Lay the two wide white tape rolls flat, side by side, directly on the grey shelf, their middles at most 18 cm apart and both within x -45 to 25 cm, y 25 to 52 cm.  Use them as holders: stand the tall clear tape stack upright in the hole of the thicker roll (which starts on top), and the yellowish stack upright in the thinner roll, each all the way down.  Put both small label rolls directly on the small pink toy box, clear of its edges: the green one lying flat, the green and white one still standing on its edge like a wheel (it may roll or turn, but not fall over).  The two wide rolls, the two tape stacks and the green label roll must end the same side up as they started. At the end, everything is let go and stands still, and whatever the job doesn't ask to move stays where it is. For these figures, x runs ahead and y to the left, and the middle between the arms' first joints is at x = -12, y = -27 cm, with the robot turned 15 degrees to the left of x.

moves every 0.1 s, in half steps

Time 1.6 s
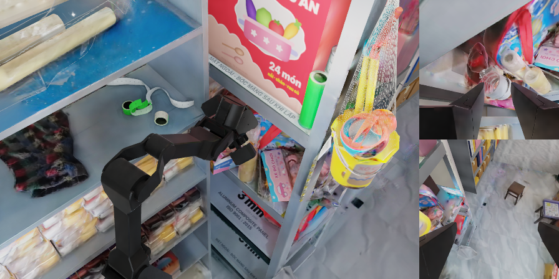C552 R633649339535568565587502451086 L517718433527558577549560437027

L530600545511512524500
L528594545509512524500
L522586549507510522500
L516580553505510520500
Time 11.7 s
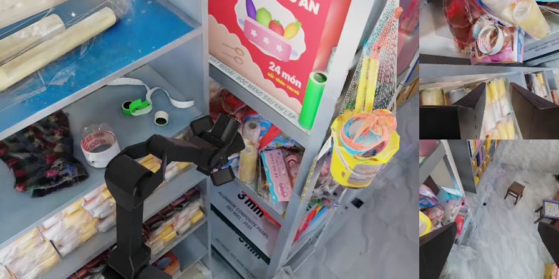C552 R633649339535568565587502451086 L503735425503574567533563430024

L579572561501532516500
L569568559501530514500
L549568562500524510500
L535566569500520506500
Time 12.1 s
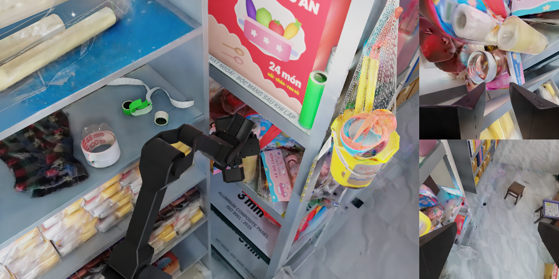C552 R633649339535568565587502451086 L515749437511575566513564425024

L513564573502512502500
L499564576502508498500
L489560567502498490500
L487556559503492484500
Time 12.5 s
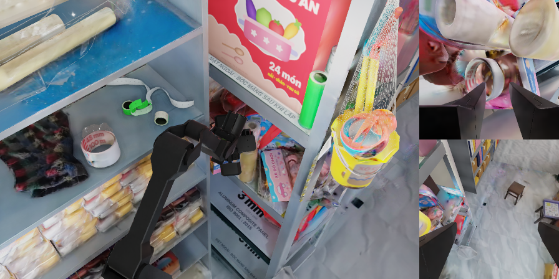C552 R633649339535568565587502451086 L515762451515574566514565425024

L492544542503490484500
L493532530501492488500
L497516514500494494500
L500506506
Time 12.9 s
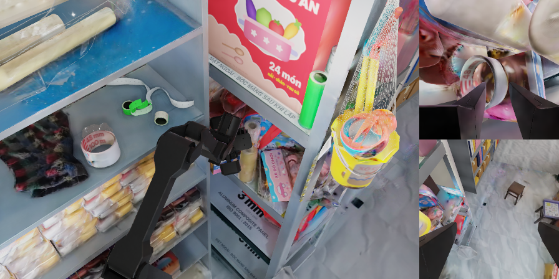C552 R633649339535568565587502451086 L514767456517572568522564426024

hold
hold
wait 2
L500508504502496496500
L498514510504492492500
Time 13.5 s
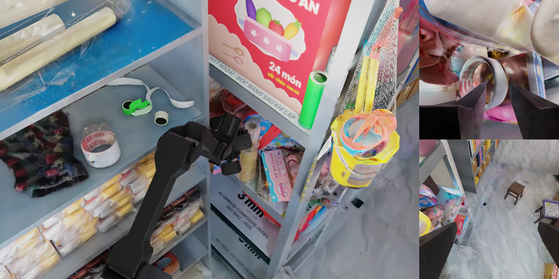C552 R633649339535568565587502451086 L514769456517571568524564427024

L499526520503490488500
L497534530501490484500
L497534528501492486500
L501528520499496488500
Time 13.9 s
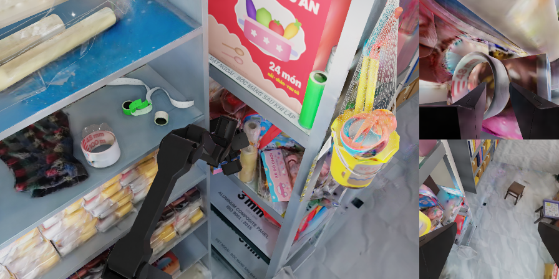C552 R633649339535568565587502451086 L513775461519569570535562430024

L505520512500500492500
L506512510500500494500
L502506506500500496476
L500502502500500498475
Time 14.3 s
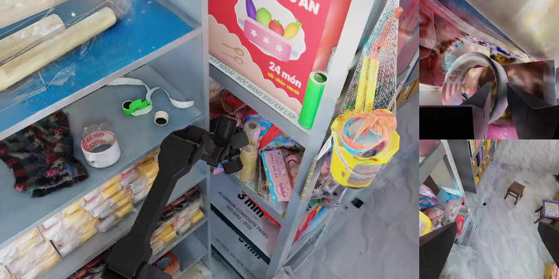C552 R633649339535568565587502451086 L514776463521567571538561431013

L498504498498500500487
L498508496498500502494
L498504498500500502494
L500504498500500500494
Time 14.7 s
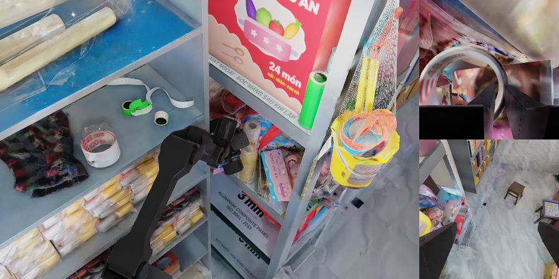C552 R633649339535568565587502451086 L515777463522568570537561430006

hold
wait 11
L498488490498502506494
L499476478496504510494
L498460466493506518494
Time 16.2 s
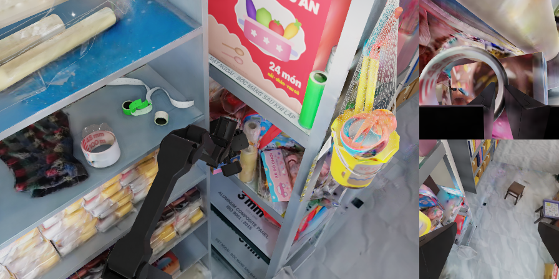C552 R633649339535568565587502451086 L513776460519570569535560428006

L502446460493508520494
L502432456495512522494
L502430452495516522494
L506434452497516518494
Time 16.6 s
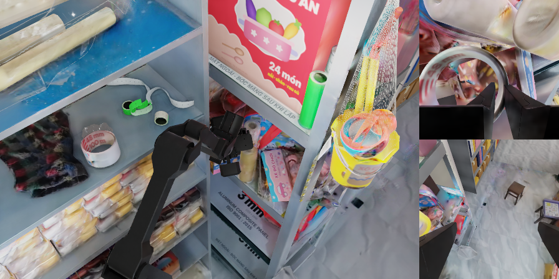C552 R633649339535568565587502451086 L513763450513577563517561422006

L510436454499514514494
L514436449502510510494
L518434447502508508494
L521430441504506504494
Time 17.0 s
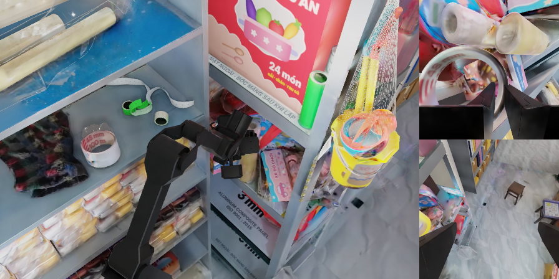C552 R633649339535568565587502451086 L516751439512578562506562421006

L517426439506502502494
L505426436508498498494
L495426436508496496494
L475426439510492492494
